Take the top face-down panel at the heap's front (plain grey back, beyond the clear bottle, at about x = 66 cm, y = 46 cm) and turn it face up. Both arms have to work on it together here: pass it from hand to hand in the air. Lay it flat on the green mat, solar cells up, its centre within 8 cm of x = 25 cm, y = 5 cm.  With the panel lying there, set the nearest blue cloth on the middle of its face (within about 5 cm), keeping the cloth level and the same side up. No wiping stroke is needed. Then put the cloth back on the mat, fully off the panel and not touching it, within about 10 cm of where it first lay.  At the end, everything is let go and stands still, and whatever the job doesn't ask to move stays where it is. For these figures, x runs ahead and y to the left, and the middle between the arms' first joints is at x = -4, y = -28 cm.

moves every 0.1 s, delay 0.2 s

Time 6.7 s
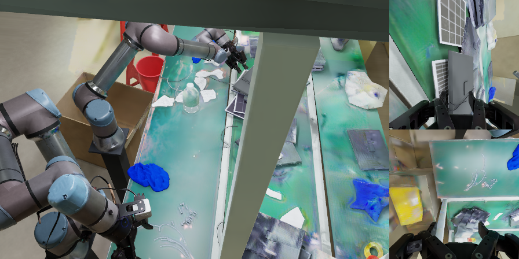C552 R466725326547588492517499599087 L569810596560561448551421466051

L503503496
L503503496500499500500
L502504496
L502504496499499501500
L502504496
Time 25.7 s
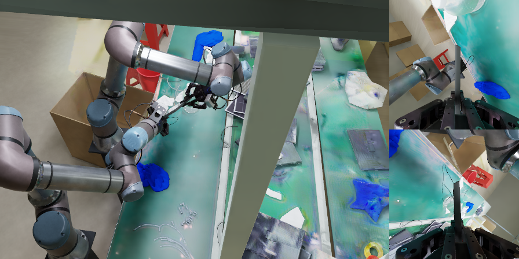C552 R467764476525554580452435559012 L485766494417554490549564441012

hold
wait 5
L500499499500500501540
L500499499500500501540
L500499499500500501540
L500499499500500500540
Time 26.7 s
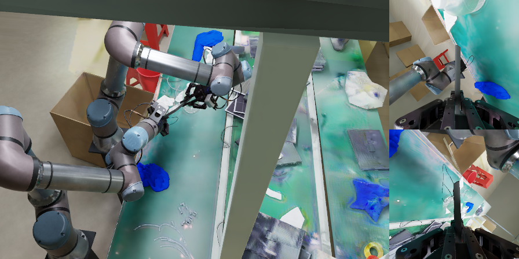C552 R467764476525555580452435559012 L485766494417554490549564441012

L501500499500500500534
L501500499500500500518
hold
hold
hold
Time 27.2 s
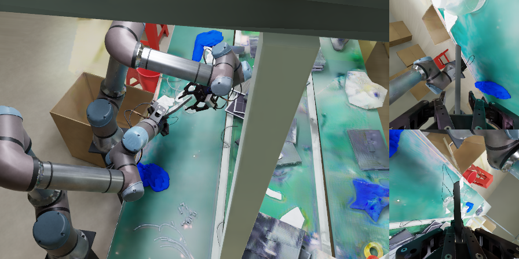C552 R467764476525554580452435559012 L485765493416554490548564441052

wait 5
L503495501500500500535
L507491501500500500535
L510486501500500500535
L513483502500500500535
L514482502500500500525
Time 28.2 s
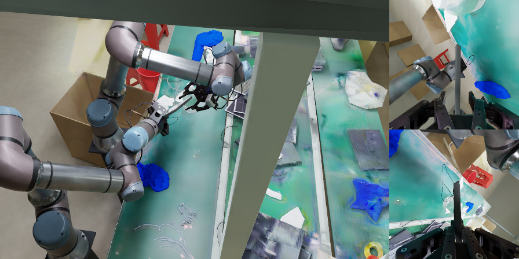C552 R467763476525554580452435559012 L486764493416554490548565441062

R500503501 L515481502500500500509
R501506501500501502490 L515481502
R501508502500501503490 L515480503
R502511503500501504490 L516480503
R502512503500500504490 L516480503
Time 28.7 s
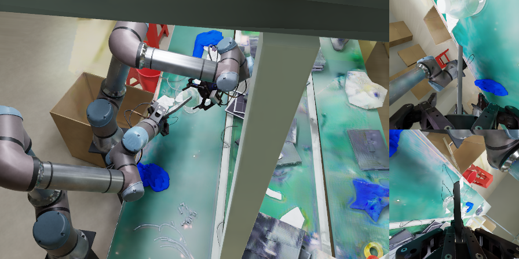C552 R468764476525555580453435559012 L490759494416554490548565441087

R503512503501500504490 L515481502
R503511503501500504490 L515481502
R503511503501500505490 L515481502
R503511503501500505490 L515481502
R503511503501500505490 L515481502
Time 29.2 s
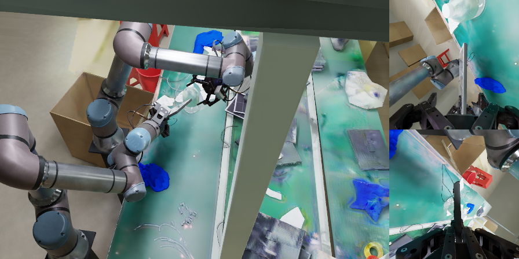C552 R468768477523555580456433559012 L495753494416554490548565441087

R503511503501501505490 L515481503
R503511503501501504490 L515481503
R504511503501501504490 L515481503
R504511503501500504490 L515481502
R504511503501500504490 L515481502
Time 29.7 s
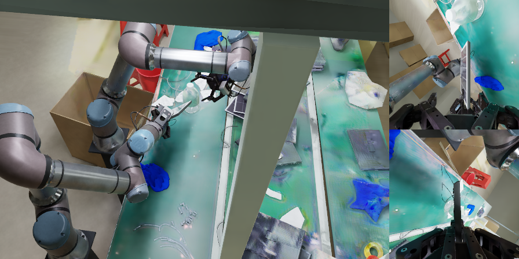C552 R469771477521556580460430559012 L500747495416554490548565441087

R503511503501500505490 L515481502
R503511503501500505490 L515481502
R503511503501500505490 L514481503
R503511503501501505490 L514481503
R503511503501501504490 L515481503
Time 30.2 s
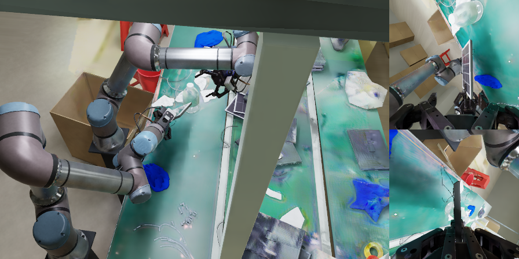C552 R469774478518556581463428558012 L504741495416554490548565441087

R503511503501501504490 L515481502
R504511503501500504490 L515481502
R503511503501500505490 L515481502
R503511503500500505490 L515482502
R504514504501500506490 L511486502
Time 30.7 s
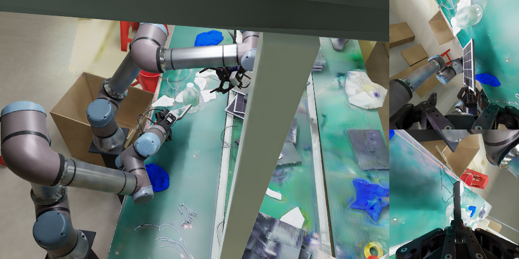C552 R470777479516556581467426558012 L508735496416554490548565441087

R505517504501501507490 L507491502
R505519505501501508490 L504495502
R506521505501501508490 L502498502
R506522506502501509490 L501499502
R506522506502500509490
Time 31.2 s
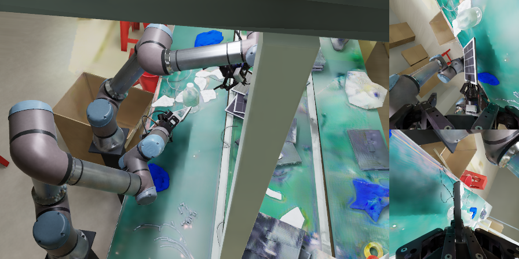C552 R471782480512557581472423558012 L511732496416554490548565441087

R506522506502500509490
R506522506502500509490
R505522505501501509490
R505522505501501509490
R505523505501501509490
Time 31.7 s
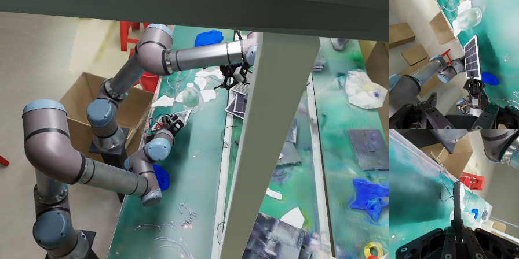C552 R472789482507556582480420557012 L511732496416554490548565441087

R505522505502501509490
R506523506502501509490
R506523506502501509490
R506522506502501509490
R506522506502500509490
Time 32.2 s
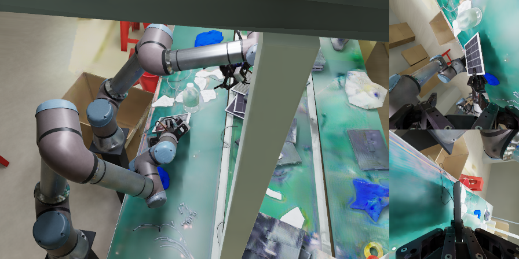C552 R474795484503556583488418556012 L511732497416554490548565441087

R506522506502500509490
R505522506501500509490
R504522501501500507514
R503522497501501505512
R502518496500501503512
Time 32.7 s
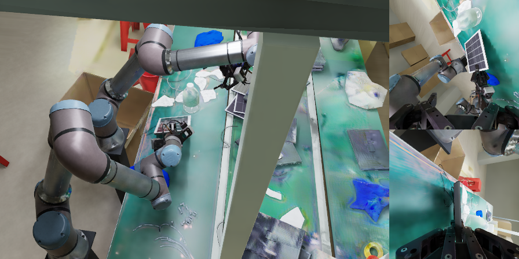C552 R475802486498555584496416555012 L511732497416554490548565441087

R501519494500500502524
R499520493500500501524
R499516494500500501511
R499518495500500500524
R499520495500500500519
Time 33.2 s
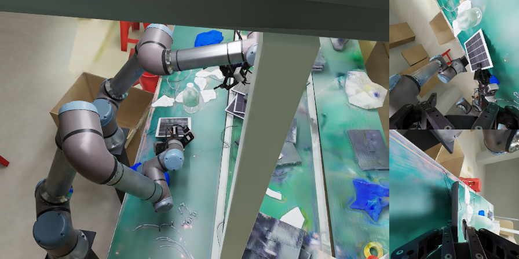C552 R476807484497555584498416555029 L511732497416554490548565441087

R500518496500500500512
R500520497500500500520
R500521497500500500515
R500520497500500500508
R499521497500500500508
